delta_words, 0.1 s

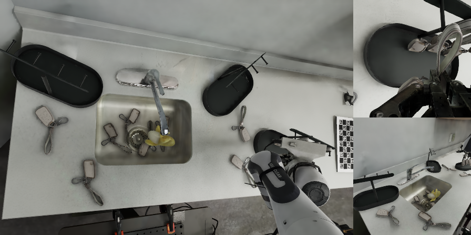R 763 702 1, 60 74 29, 80 -56 -22, 9. Camera 1018, 35 92 17, 93 -36 0

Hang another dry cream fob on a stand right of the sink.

R left 3 away 2 tipaway 0 close 9
